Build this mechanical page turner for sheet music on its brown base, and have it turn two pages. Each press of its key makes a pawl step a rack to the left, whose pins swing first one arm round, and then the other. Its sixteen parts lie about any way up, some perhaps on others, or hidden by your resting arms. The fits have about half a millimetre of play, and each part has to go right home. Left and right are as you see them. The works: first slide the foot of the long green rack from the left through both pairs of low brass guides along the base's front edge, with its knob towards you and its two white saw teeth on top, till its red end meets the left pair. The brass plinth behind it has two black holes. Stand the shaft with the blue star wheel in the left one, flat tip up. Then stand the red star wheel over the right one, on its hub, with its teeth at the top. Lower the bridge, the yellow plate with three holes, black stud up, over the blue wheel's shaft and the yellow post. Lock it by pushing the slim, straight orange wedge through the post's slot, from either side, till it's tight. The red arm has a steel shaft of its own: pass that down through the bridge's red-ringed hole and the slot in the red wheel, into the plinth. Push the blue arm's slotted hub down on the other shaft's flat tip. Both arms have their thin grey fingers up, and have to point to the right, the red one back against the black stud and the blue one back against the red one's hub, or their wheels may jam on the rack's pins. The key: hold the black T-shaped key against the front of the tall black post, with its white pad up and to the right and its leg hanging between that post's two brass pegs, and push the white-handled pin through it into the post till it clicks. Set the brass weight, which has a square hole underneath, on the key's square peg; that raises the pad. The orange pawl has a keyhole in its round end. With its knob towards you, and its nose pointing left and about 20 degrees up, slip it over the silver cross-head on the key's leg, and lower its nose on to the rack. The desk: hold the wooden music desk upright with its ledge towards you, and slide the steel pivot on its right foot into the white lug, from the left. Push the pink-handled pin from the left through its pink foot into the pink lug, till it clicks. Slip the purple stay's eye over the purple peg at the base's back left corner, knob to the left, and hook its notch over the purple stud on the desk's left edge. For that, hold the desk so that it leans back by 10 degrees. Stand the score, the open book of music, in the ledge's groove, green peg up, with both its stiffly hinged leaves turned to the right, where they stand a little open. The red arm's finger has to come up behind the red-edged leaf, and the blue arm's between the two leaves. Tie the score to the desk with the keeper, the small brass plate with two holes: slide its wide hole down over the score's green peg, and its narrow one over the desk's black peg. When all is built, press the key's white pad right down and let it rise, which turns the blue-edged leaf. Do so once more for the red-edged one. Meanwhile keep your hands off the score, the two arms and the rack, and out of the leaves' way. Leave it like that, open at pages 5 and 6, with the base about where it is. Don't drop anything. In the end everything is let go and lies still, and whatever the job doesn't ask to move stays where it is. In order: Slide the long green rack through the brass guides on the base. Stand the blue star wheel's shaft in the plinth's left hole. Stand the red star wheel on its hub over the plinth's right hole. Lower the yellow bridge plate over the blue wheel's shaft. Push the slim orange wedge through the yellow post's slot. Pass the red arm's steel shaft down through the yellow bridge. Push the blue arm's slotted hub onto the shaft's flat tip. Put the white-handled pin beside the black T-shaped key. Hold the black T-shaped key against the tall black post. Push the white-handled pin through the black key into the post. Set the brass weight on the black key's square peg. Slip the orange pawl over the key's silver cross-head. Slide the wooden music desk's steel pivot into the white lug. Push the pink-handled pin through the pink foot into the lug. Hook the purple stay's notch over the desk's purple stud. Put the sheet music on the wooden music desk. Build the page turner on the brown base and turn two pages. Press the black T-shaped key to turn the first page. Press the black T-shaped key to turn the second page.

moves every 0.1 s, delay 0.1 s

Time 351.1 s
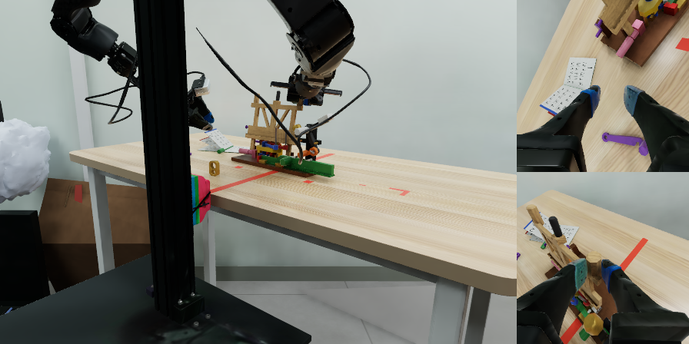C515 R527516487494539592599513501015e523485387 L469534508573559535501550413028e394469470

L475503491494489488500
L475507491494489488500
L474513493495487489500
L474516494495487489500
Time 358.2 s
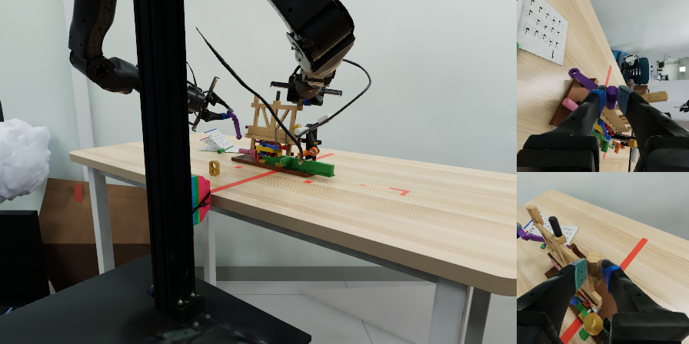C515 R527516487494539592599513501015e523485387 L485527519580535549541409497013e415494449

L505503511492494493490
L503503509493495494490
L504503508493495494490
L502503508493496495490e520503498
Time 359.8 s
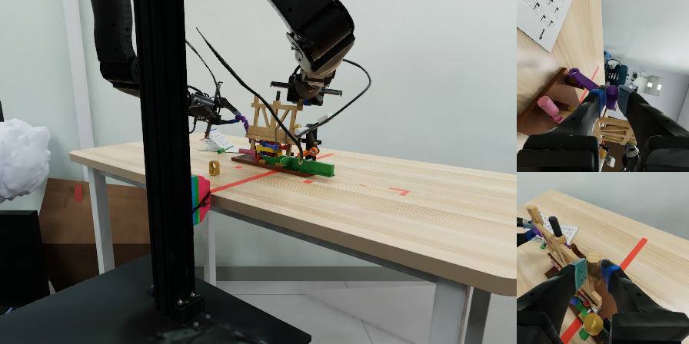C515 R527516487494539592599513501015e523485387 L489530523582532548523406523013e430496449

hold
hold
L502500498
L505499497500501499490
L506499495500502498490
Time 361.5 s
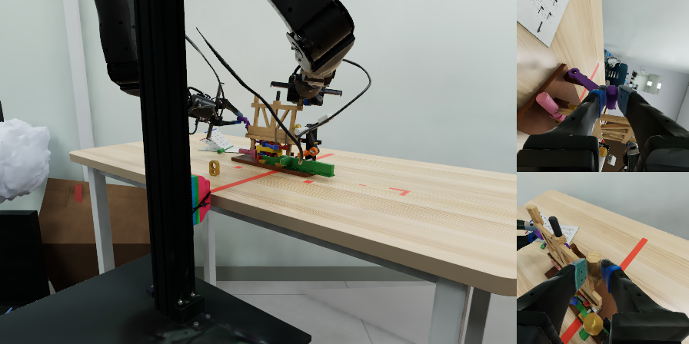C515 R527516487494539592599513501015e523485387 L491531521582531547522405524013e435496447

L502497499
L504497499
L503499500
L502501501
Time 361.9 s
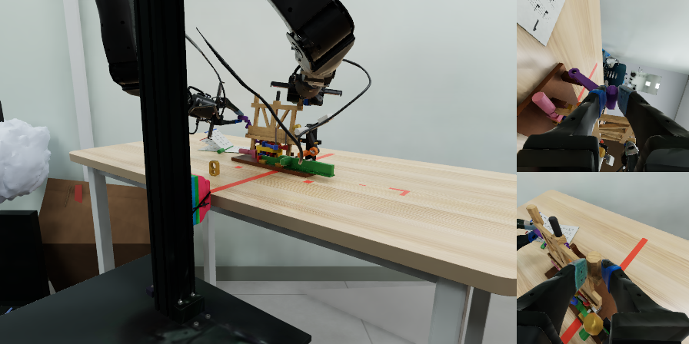C515 R527516487494539592599513501015e523485387 L491530521583530547522405523013e436496447

L501502499
L500503498
L500501497
L501500497
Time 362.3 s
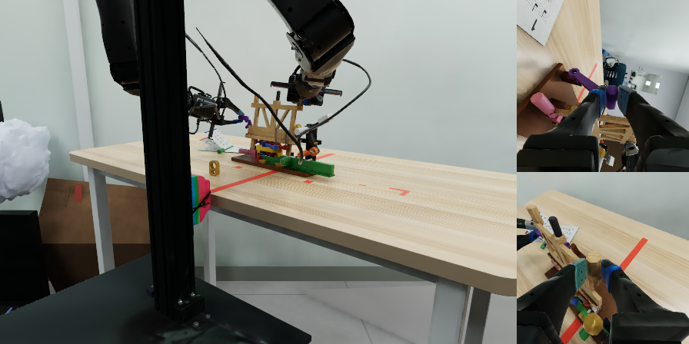C515 R527516487494539592599513501015e523485387 L492530521583530547522405523013e436496447

L502500497
L503500498
L504500496
L505501494
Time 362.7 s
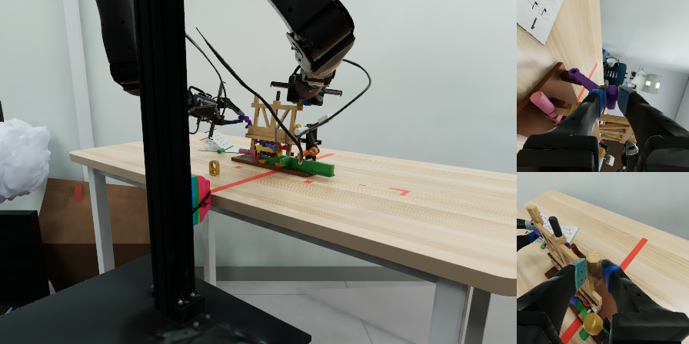C515 R527516487494539592599513501015e523485387 L492530521583531547522405523013e436496447

L507501493
L507500493
L505500495
L503500497
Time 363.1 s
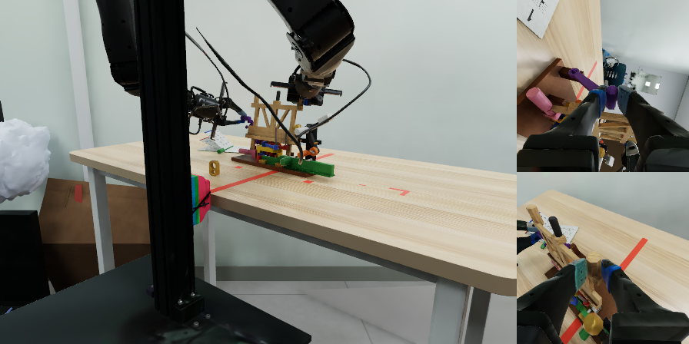C515 R527516487494539592599513501015e523485387 L494530519583531547522405523013e437497445

hold
hold
L498500499502501497490
L495501500504503494490
L494502500504502493490
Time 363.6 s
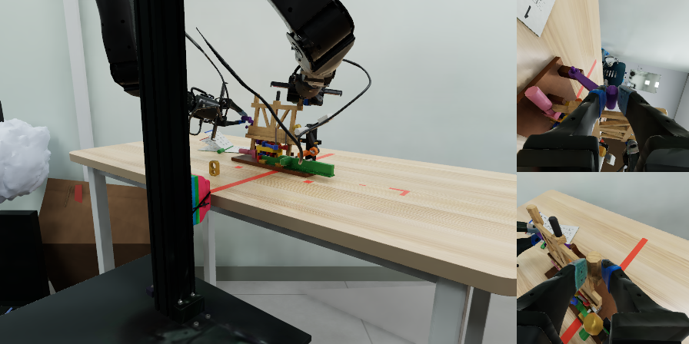C515 R527516487494539592599513501015e523485387 L494530518584528547520404521013e437497445

L495503498503501495490
L496503497503500496490
L496502498504500496490
L499501497504500498490e507499498
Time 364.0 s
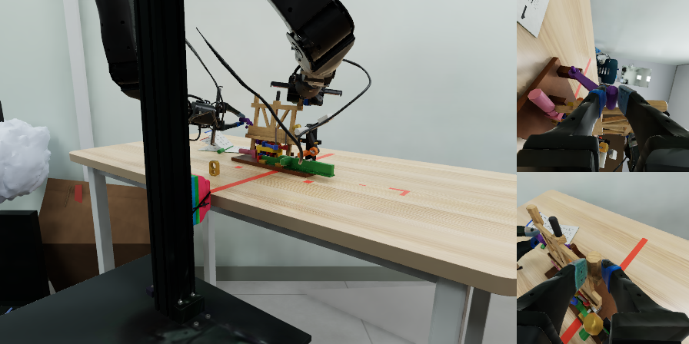C515 R527516487494539592599513501015e523485387 L493531517586519547513402515013e436496446

L501500496503499500490e509500494
L502500495503498500490
L503499495504498500490
L500501495504499498490
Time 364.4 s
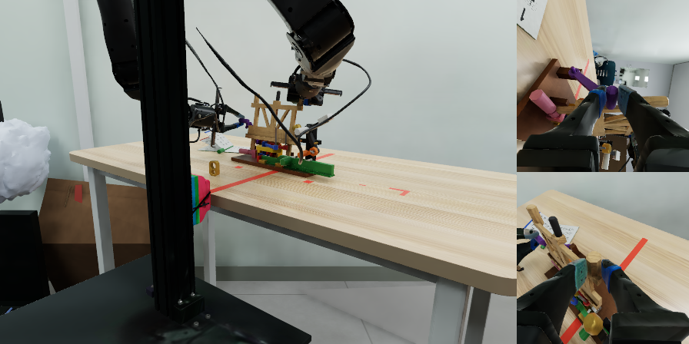C515 R527516487494539592599513501015e523485387 L492531516585516550512401510013e438496445

L498502496504501495490
L497501498503502493490
L498501498502504494490
L499501498501504495490
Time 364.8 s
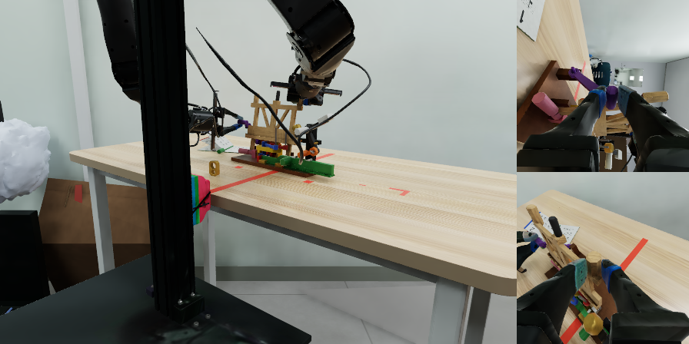C515 R527516487494539592599513502015e523485387 L491532516586508551507400505013e438496447

L499501499501504495490
L499500499500503497490
hold
Le505499501
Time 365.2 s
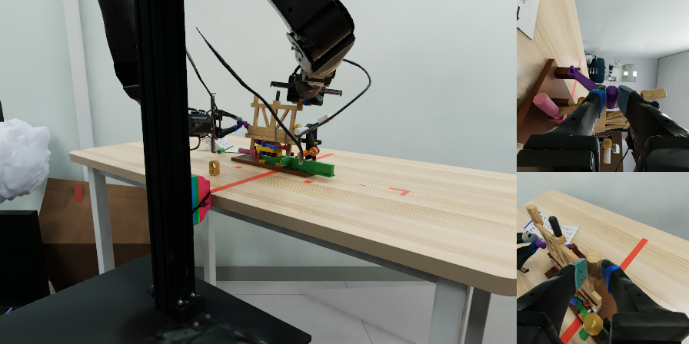C515 R527516487494539592599513502015e523485387 L491532516588504548502400504013e437495451

Le505499501
hold
hold
hold
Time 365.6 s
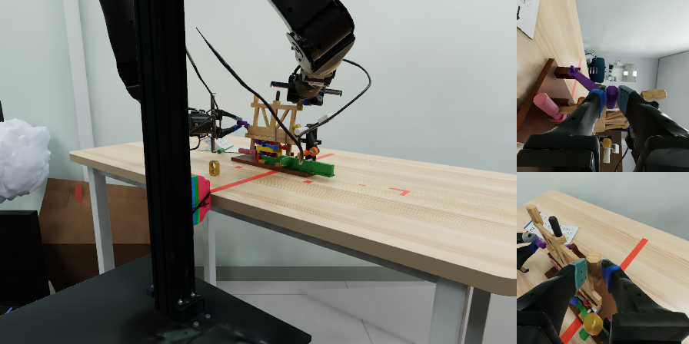C515 R527516487494539592599513502015e523485387 L491532516588504548502400505012e438495451

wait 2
L501500499
L500500499500500500490
R500500500500500500514 L499500500500500500514
R500500500500500500509 L500500500500500500509
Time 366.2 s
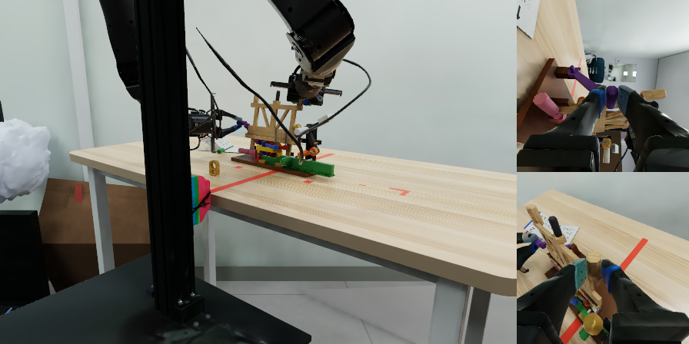C515 R527516487494539592599513501017e523485387 L491532515588504547501400505014e438495451

R499500500501500500506 L499501501500499501505
L499501501
L499502501
L499503500
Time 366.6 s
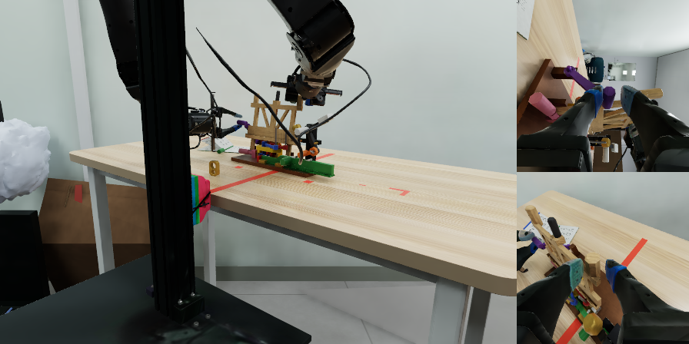C515 R527516487494539592599513501024e523485386 L491531516588503547501400504021e438495450

R500498494 L494502498
R500496490 L490501495
R501497491 L492501495
R502496493 L494499496
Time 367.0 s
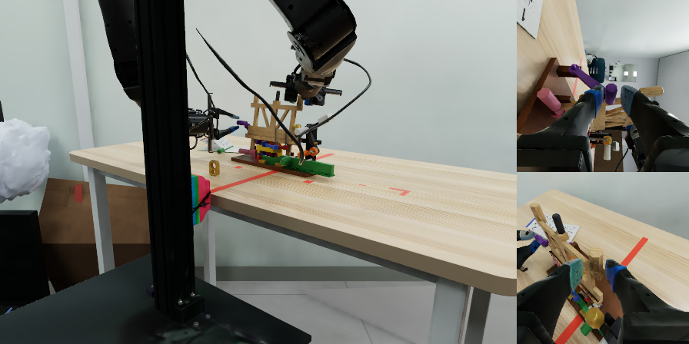C515 R527516485493539592599512502024e524484384 L489532514588504548502400504021e437496449

R502496493 L494498496
R503497492 L493500496e504500496
R502497493 L493500496e505500496
R502497493 L494499497
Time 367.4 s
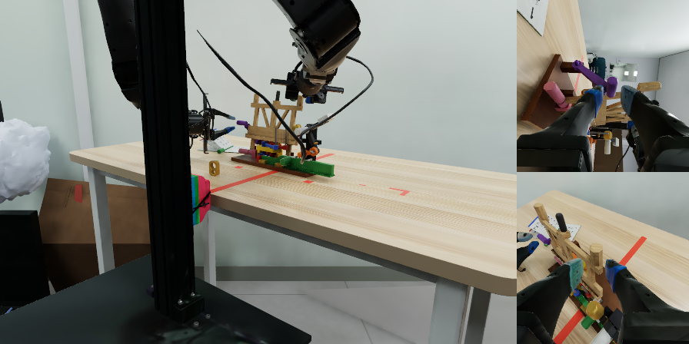C515 R527514482493538592599512502024e524484381 L485533513588504548502400505021e437496446

R502497493 L495498498
R502498496 L497500497
R501499498
hold
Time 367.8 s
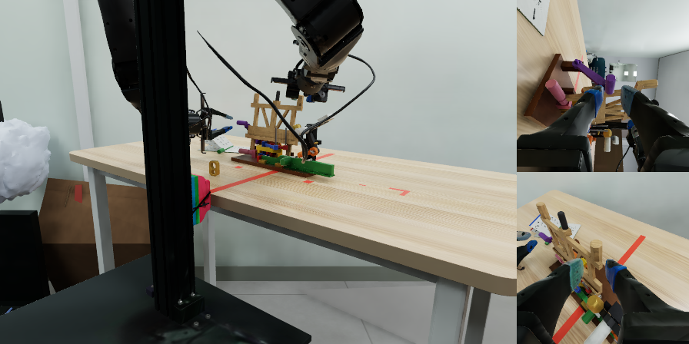C515 R527514481493538592599512502024e524483380 L484532512588504548502400504021e438496445

hold
R502500499
R502499499
hold
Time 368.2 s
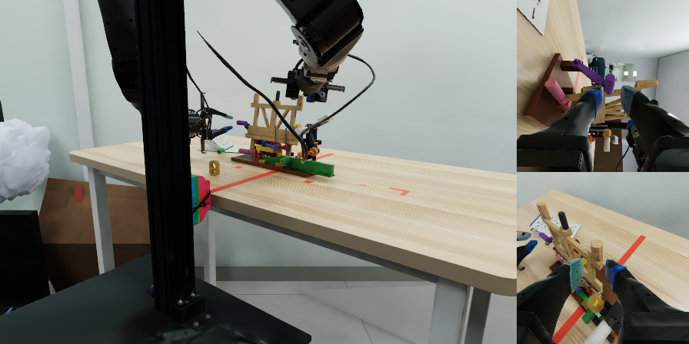C515 R527514480493538592599513502024e524483379 L484532512588504548502400504021e438496445

hold
hold
hold
L512503509497505505540
L522505516494509510540
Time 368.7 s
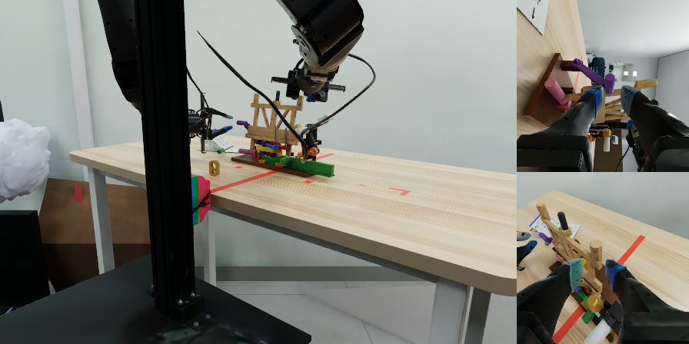C515 R527513480494538592599513502024e524483379 L485534512589508546505400508034e438496447

L519498517497506508531
L516498515498505506512
L515504511497506508500
L515501514498505507500
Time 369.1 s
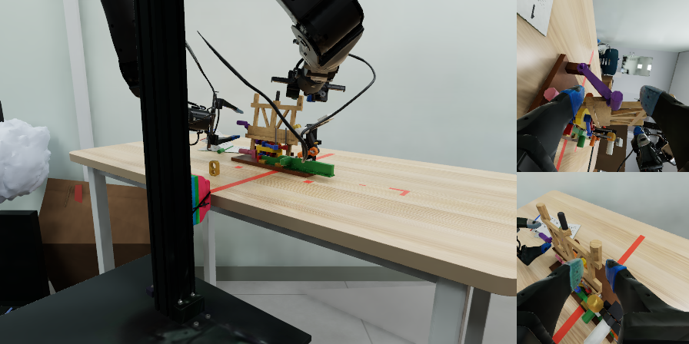C515 R527513480494538592599513502024e524483379 L491535517591519538516402512065e439494453

L513499512499504505500
L509501507498503504500
L507501506498503504500
L506501506498504505500
